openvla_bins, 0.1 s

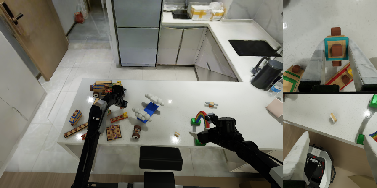R 299 196 771, -29 -1 96, 95 -14 28, 78. L -141 74 1084, 16 20 97, 94 26 -21, 31. Camera 957, 1 -64 -77

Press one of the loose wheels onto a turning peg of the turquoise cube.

151 133 132 118 137 145 202 128 128 128 128 128 128 0
